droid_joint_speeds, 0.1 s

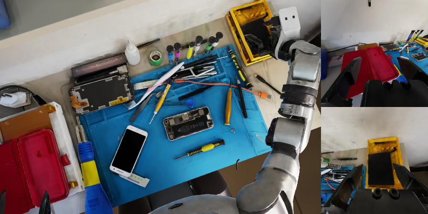R joints -41 -43 -24 42 0 50 47, 360 -351 65, 70 14 -70, 1 -98 -19, 73. L joints 14 17 74 -39 -18 48 -83, 162 278 166, 90 -35 -28, -34 -94 6, 81. Camera 131 -5 867, 16 -6 -99, -32 -95 0

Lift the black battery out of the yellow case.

[-0.07, 0.00, 0.02, 0.12, -0.02, -0.02, 0.01, 0.11, 0.00, 0.00, 0.00, 0.00, 0.00, 0.00, 0.00, 0.00]
